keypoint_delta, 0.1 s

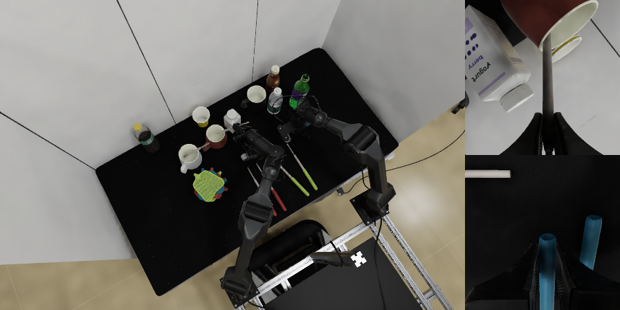R 257 1330 517, 6 100 4, -49 -1 87, 13. L -1 1204 483, -64 35 68, -72 -57 -39, 8. Camera 1362, -1 96 29, 100 1 0

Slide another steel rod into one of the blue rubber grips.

R530476501472501495485502474 L534457488509511505498500498
